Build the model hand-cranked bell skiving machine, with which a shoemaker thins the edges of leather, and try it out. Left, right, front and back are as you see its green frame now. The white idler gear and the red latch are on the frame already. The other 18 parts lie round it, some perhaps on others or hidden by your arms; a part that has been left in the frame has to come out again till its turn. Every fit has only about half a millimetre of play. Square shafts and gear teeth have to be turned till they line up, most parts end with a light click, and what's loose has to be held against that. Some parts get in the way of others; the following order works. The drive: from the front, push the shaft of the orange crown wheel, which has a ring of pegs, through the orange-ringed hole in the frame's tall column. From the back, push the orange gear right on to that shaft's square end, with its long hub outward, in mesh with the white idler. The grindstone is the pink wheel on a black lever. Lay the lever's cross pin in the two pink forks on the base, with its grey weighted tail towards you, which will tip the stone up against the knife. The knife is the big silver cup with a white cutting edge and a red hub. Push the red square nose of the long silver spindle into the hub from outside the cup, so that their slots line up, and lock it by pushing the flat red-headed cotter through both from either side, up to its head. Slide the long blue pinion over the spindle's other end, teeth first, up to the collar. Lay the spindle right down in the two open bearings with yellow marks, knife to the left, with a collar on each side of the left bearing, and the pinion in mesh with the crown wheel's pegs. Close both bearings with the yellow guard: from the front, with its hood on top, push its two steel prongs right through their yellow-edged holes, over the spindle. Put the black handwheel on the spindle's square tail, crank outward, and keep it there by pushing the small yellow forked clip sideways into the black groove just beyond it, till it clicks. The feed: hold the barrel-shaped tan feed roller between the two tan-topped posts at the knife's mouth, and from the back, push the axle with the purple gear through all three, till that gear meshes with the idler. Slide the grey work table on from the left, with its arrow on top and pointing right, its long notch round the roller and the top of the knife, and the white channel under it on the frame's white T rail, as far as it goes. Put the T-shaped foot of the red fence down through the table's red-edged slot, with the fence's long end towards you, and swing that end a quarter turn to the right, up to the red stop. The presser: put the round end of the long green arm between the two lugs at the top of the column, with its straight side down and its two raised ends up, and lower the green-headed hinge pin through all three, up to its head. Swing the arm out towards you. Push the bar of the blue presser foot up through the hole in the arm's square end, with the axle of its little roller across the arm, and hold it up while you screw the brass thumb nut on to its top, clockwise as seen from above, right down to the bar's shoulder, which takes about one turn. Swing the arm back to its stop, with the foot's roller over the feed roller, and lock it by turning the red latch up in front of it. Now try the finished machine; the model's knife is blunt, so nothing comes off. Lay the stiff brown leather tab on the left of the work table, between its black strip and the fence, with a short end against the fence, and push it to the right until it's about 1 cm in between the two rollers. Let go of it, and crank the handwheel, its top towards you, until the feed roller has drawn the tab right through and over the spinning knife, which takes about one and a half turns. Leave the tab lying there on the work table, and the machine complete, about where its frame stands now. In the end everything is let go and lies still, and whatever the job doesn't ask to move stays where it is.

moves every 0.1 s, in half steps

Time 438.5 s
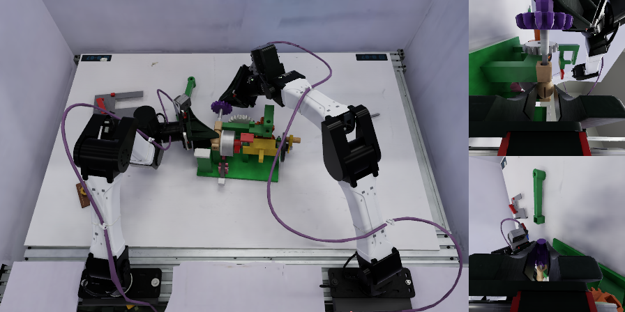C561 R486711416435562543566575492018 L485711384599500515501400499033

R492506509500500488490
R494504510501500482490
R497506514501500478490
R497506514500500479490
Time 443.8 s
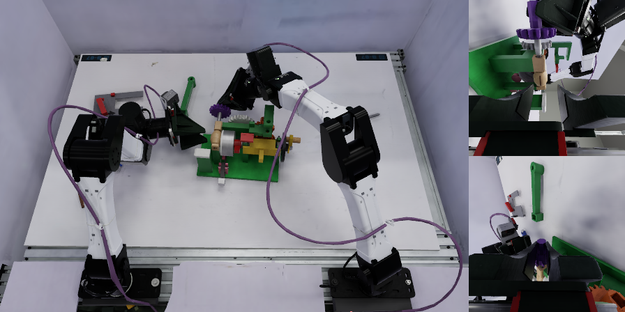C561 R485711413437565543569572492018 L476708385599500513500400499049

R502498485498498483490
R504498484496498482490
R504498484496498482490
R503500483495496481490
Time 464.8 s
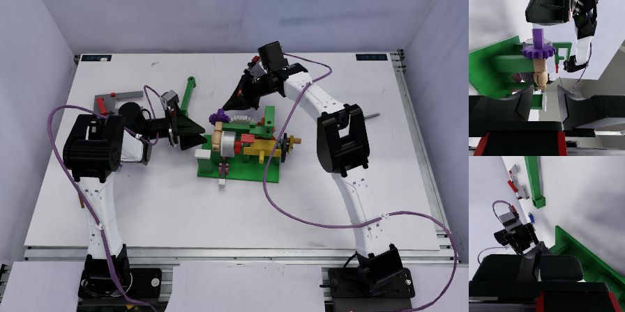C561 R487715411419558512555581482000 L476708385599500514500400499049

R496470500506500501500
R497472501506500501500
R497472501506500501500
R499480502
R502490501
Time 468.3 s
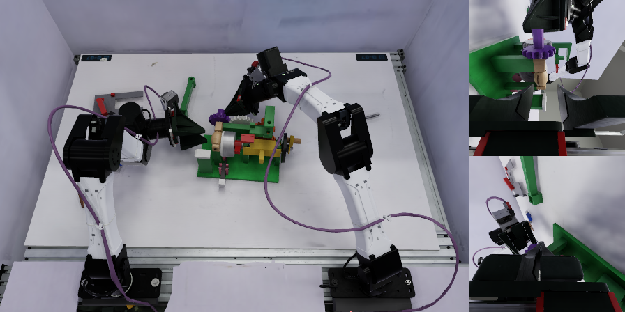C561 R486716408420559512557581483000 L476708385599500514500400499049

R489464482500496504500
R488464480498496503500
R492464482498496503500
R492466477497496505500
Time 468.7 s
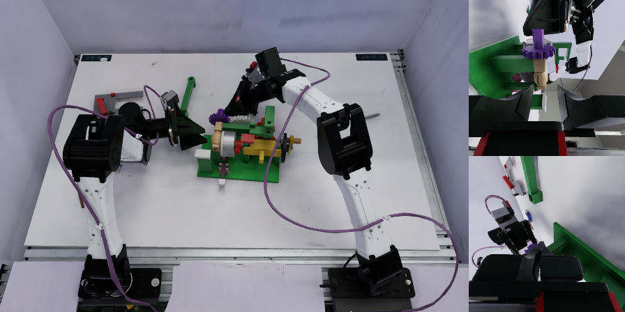C561 R486716407420559512557580483000 L476708385599500514500400499049

R491468472495494504500
R490466474495494504500
R491460479497494505500
R494460483497494505500
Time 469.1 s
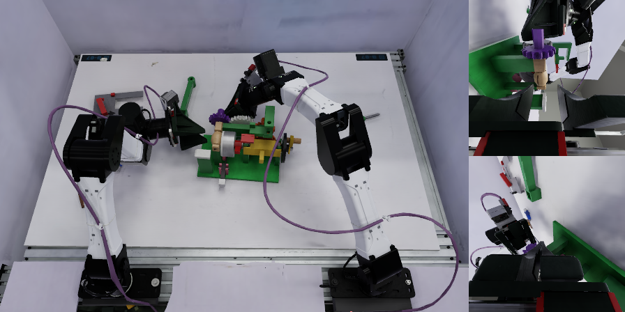C561 R485717405420560510557580482000 L476708385599500514500400499049

R497460485497496505500
R496460486497496505500
R496458486499496506500
R497460489499496506500
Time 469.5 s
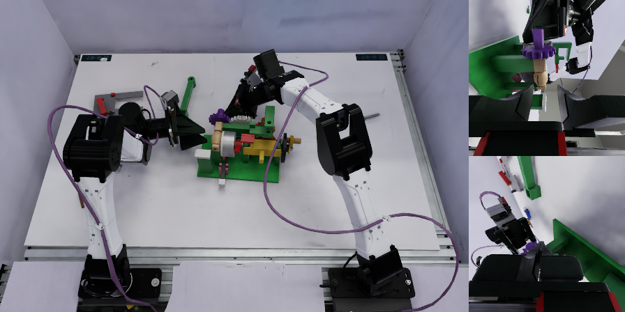C561 R485717404420560508558579481000 L476708385599500514500400499049

R495464493502496505500
R493468496503496506500
R493470501505496507500
R492470502505496507500
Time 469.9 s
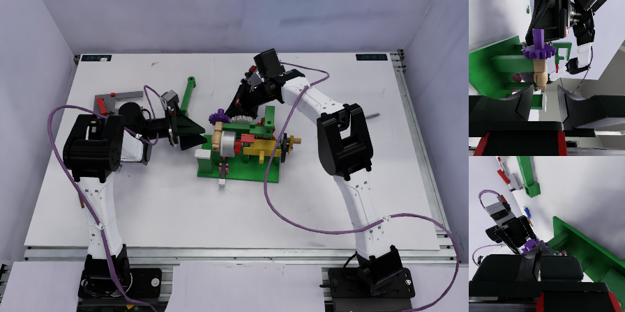C561 R485716403421561507558579479000 L476708385599500514500400499049

R492472502505498507500
R492472502505498507500
R492472502505498507500
R492474502505498507500
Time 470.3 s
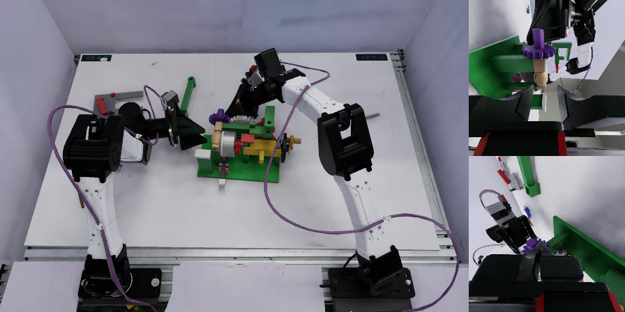C561 R486716403421561507558578479000 L476708385599500514500400499049

R490476501505498507500
R490478501505498507500
R492478502505498507500
R492482502503498506500 L502502501
R494484503504498505500
R498492503503500504500
R500498504502500501500
R507504508
R513508514500502500500
R521508523498502499514
R530508533498502499505
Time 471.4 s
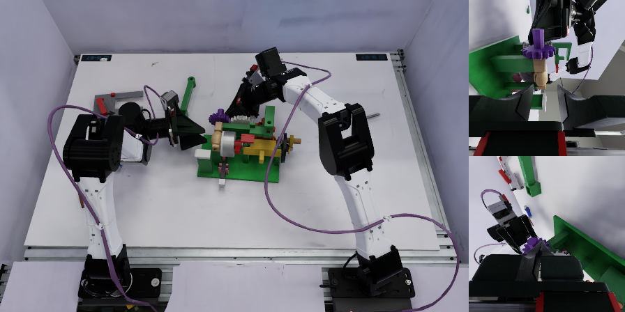C561 R487715403421561507558579479003 L476708385599500514500400499049

R543502542499502497507
R546498549
R566524537496502491508
R596578524481506476505
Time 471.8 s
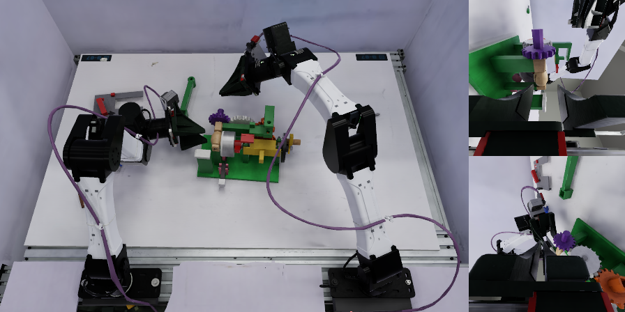C561 R487693409412547511547588494007 L476708385599500514500400499049

R599624516470512467500
R584642513468512466500
R557658505468510466500
R542660498468508466500
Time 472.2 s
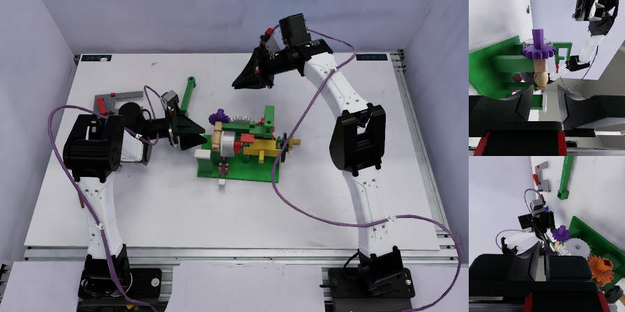C561 R495690412413547512547588493009 L476708385599500514500400500049

R535658499470508467500
R533656502470510467500
R532654504472510468500
R528642504473510471500
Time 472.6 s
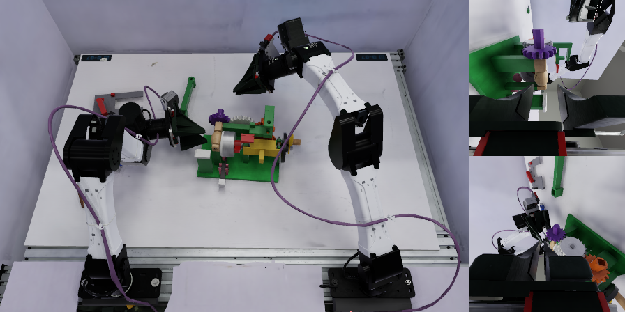C561 R496697411415552509551586489009 L476708385599500514500400500049

R529612505480510475500
R551560508488510480500 L498494508502498501500
R570510510499508486500 L496490516
R586474514506508490500 L493488521
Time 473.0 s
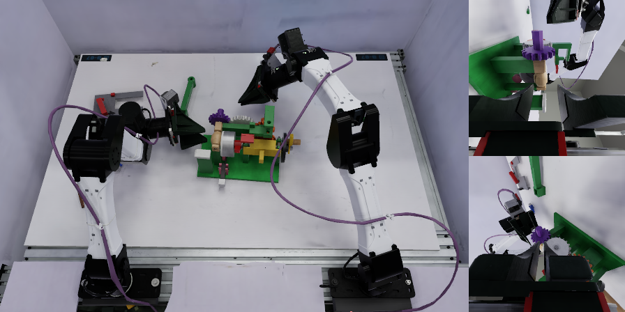C561 R501706410419558506557581482009 L476707386599500514500400499049

R595452510509506491500 L486478538501498503500
R593430502515504494500 L481470551501496503500
R585408495519502495500 L474464563500494504500
R557408493520500497500 L476472546498494503500
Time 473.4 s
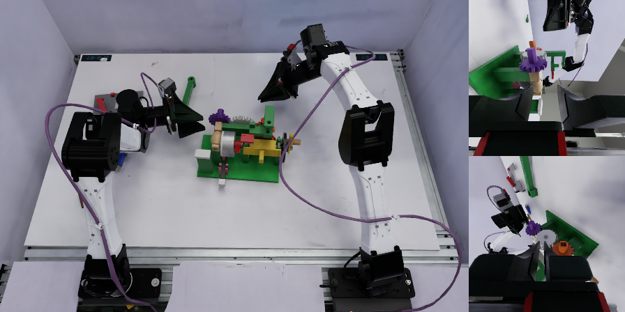C561 R515703412421561509559579482009 L475703395599500516501400497049

R553404484522498498500 L482476540497496505500
R556410478523496497500 L487478539497496505500
R565410474523494497500 L489472549499496506500
R571406464529490493500 L499480547501496510500
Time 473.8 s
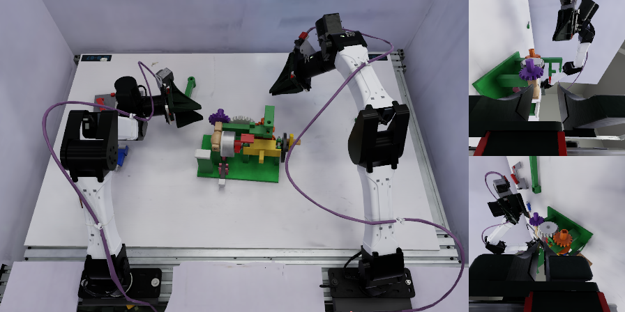C561 R522694410422561513560579491009 L474700401599502517503400497049

R568404453534486492500 L510498544499496513500
R548418456532486493500 L511512529496498511500
R528426447535480490500 L524528518496500516500
R513440443536476488500 L533546511494502519500
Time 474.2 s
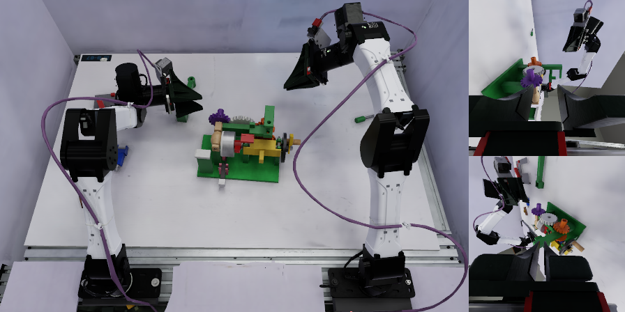C561 R529683404422561516563578508009 L474700408598507519508400496049

R505456441539472483506 L537552503494504519500
R500462443541470480506 L534552496494506519500
R497466448546470480507 L520542488494504515500
R488472448547470478500 L508528491495502509500
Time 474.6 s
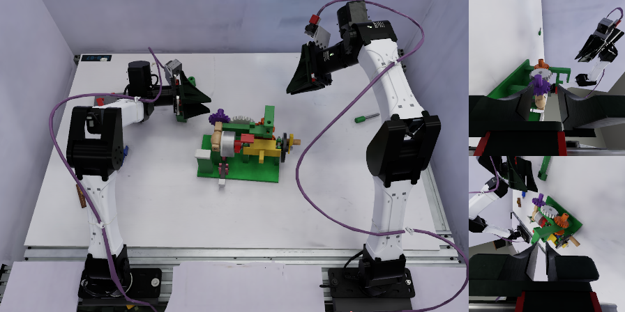C561 R530678396424563516564571530015 L479705409597515517516401498049

R486480451547468478500 L502516492
R486482460549470477500 L502508492
R485484469554470477500 L502506492
R486488472552470477500 L502506492
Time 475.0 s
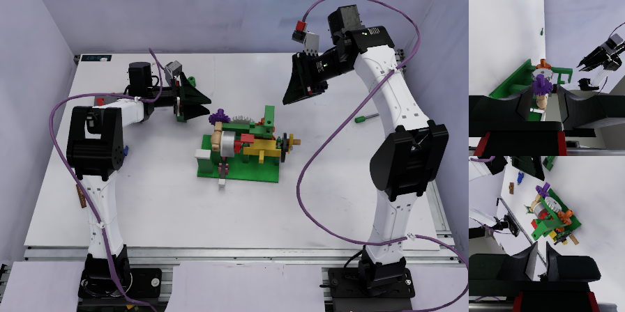C561 R526677388426566514562558552016 L479706408597516518517401498049

R485488473554470477506 L504504493
R485488478555470480506 L503502495
R486492476555470480507 L503502495
R487490479555470480500 L502500497
